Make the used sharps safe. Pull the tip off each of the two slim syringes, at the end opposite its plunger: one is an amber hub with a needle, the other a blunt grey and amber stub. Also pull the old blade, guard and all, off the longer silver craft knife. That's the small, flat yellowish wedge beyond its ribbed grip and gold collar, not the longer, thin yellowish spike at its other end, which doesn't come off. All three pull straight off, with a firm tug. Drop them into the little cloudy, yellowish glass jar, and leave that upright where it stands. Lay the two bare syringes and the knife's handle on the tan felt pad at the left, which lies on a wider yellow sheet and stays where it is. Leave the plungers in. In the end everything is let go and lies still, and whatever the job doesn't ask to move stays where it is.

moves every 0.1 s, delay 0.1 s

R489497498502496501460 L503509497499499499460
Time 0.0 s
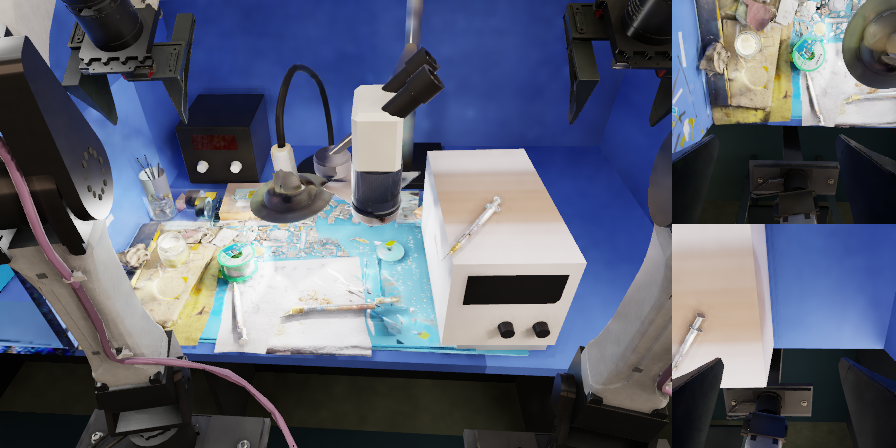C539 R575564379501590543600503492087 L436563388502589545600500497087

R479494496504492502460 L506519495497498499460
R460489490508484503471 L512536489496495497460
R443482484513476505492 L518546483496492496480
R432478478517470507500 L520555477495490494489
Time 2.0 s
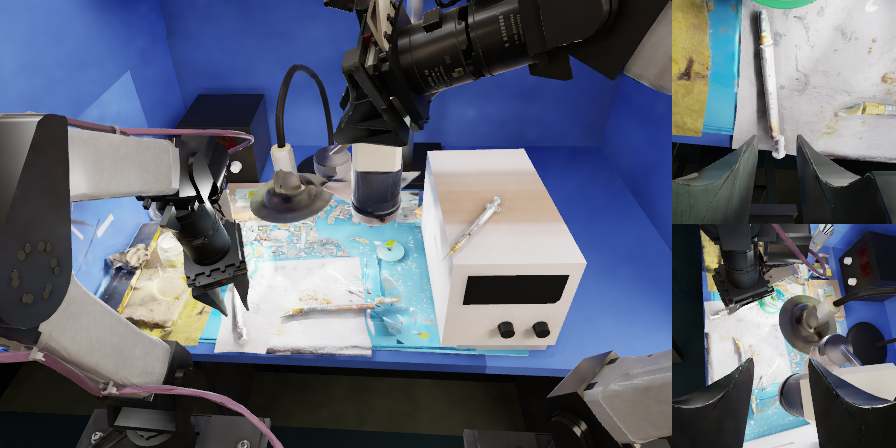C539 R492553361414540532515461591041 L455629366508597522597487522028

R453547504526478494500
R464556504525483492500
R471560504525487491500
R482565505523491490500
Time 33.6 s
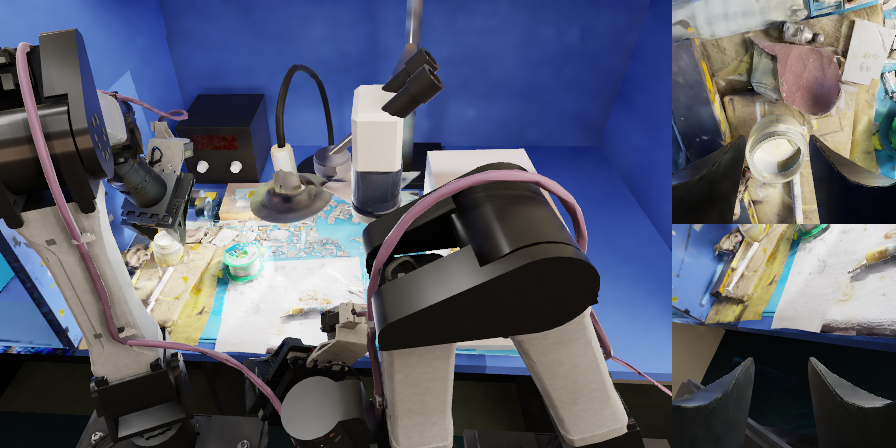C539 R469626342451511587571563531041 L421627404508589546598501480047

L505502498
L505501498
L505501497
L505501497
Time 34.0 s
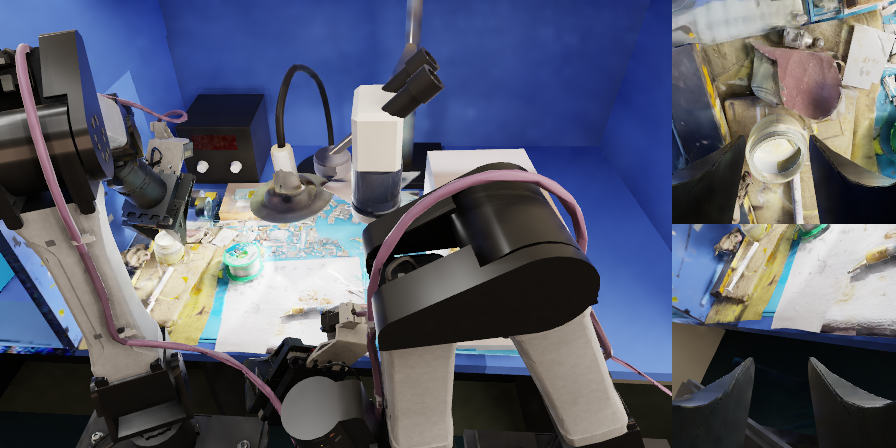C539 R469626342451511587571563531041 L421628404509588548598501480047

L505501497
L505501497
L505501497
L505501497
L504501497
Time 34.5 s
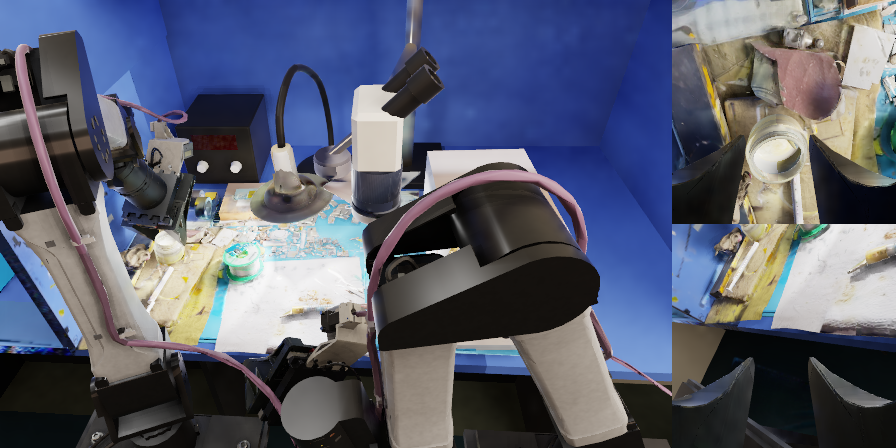C539 R469626342451511587571563531041 L421628404508587548598502480047

L504501497
L504501498
L503501498
L502501498
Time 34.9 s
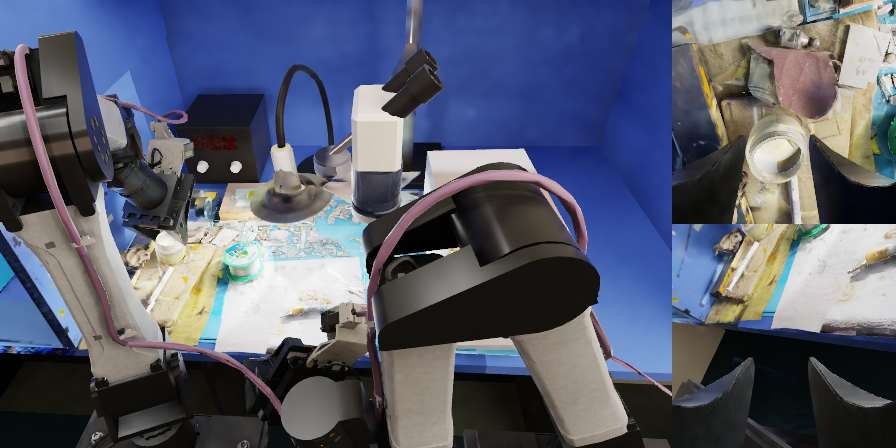C539 R469626342451511587571563531041 L422627404509587548598501479047

hold
hold
hold
hold
L500500499499500500514
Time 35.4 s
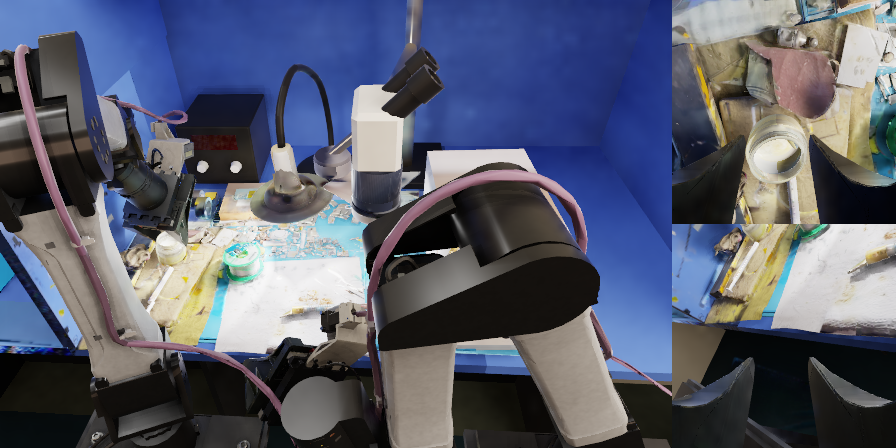C539 R469626342451511587571563531041 L422628404510587548598500479047

L499500499499500500514
L498499502501500500509
L497496506
L498496506
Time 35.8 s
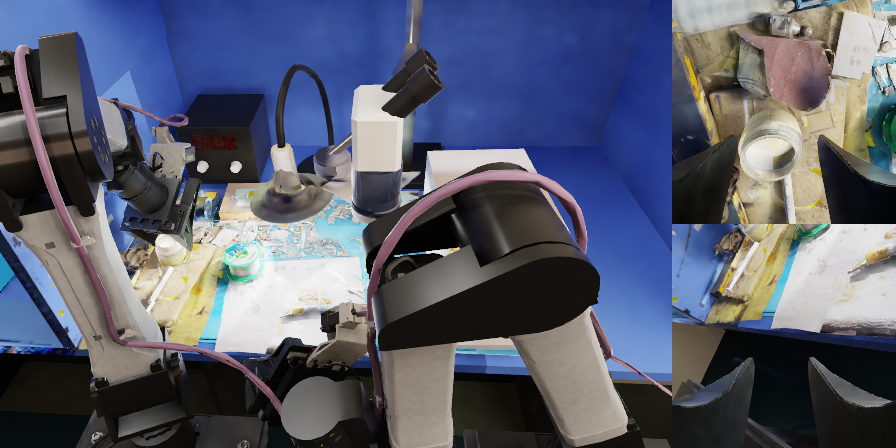C539 R469626342451511587571563531041 L423629402511588546598499479060

L498497505
L498487505504500502500
L498478504506500503500
L508462499510502504468
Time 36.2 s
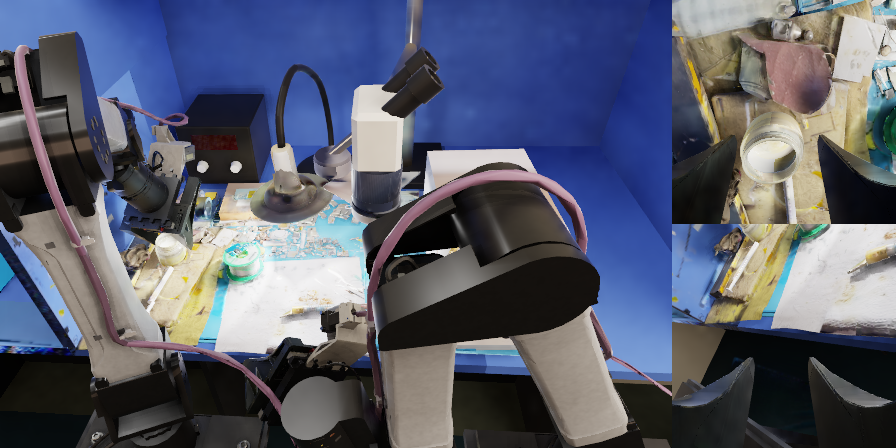C539 R469626342451511587571563531041 L423628403511587547598499479060

L518450492513504505468
L534458479512509505483
L547473469510514505489
L552492460506519505489
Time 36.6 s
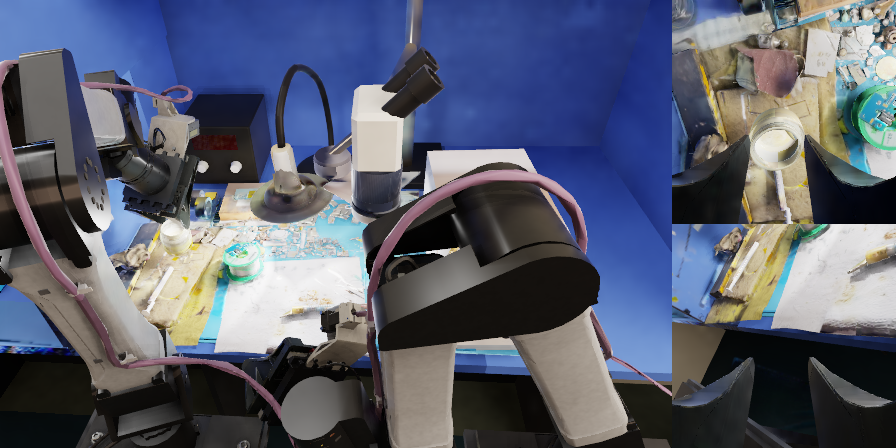C539 R469626342451511587571563531041 L430614399511580558596507473040

L550501457505522506489
L546511457505528508490
L543517458505532509490
L540522461505535509490
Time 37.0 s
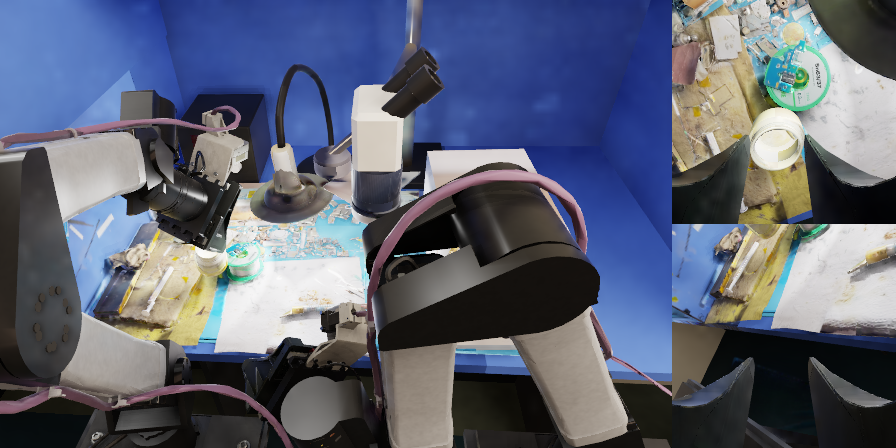C539 R469626342451511587571563531041 L448615385523578559585514449040

L538524465505538509490
L538522470505539508490
L538519474505540507490
L545511482504540506490
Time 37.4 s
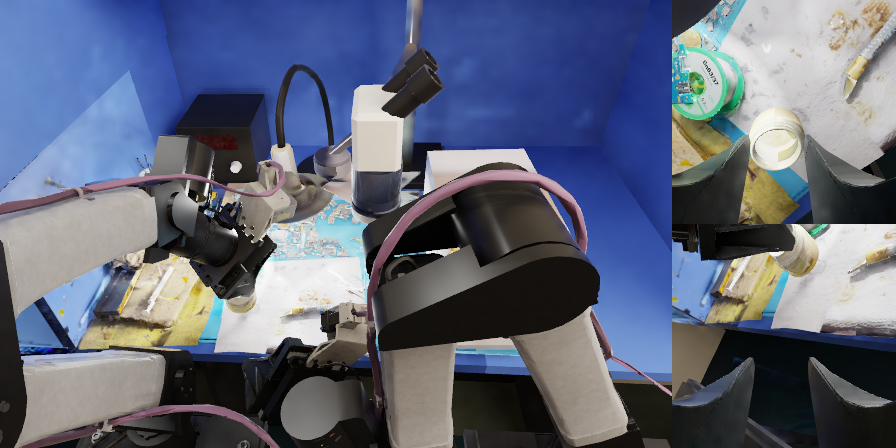C539 R469626342451511587571563531041 L461623373538578549558521421040

L552506487503540505490
L558504494499535504490
L559503499495528504490
L545508501492518505490
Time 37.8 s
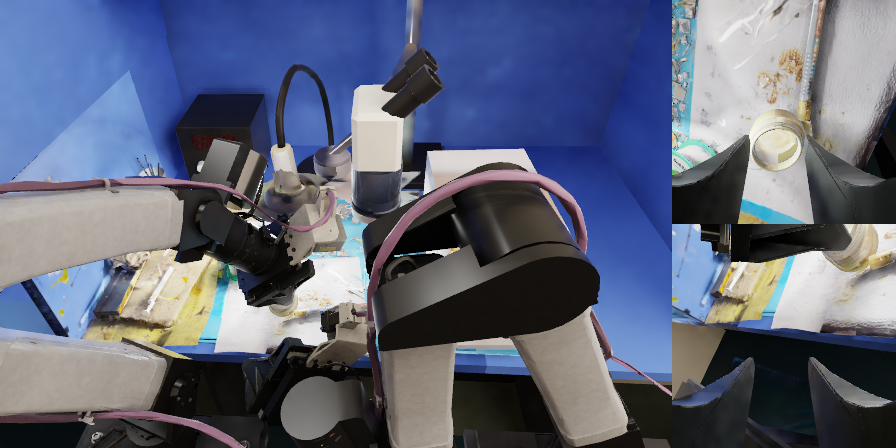C539 R469626342451511587571563531040 L478624370552579533520527406040

L531512501492510505490
L513514497493504504490
L503514493494501504490
L497514491494500504490
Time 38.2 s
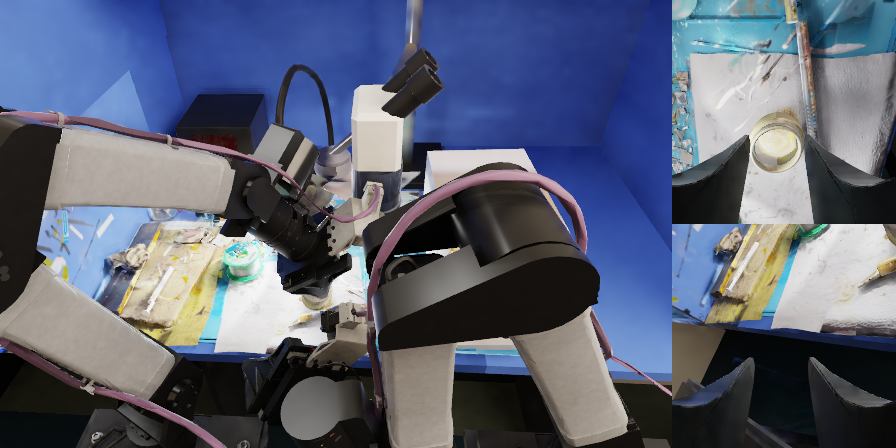C539 R469626342451511587571563531040 L489624373554581523507523403040

L497513491494500504490
L497513491495500503490
L497512491495500503490
L497513491494500504490
L497514491494500504490
L497502491498500501490
L496491490502500499490
L491486485504499497490
L488480484506498496490
L481485484501493498490
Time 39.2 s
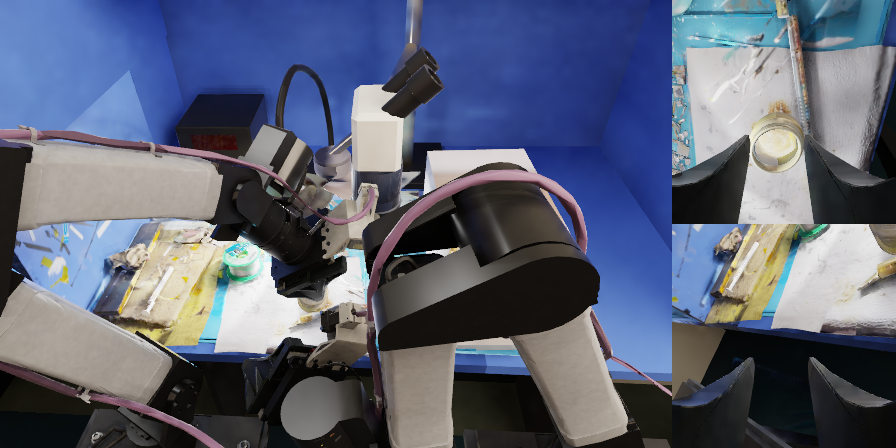C539 R469626342451511587571563531040 L487622369555580525507525404040

L474492485496489501490
L471499491492484503490
L470501496492481503490
L471501501492479502490
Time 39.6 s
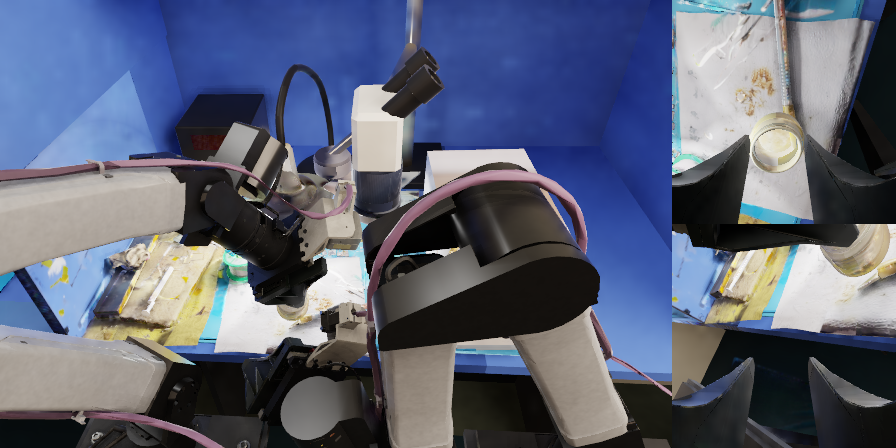C539 R469626342451511587571563531040 L480619364552581526516521404040

L473499504493479501490
L475499506494478501490
L476498507495478500490
L476497508495477499490
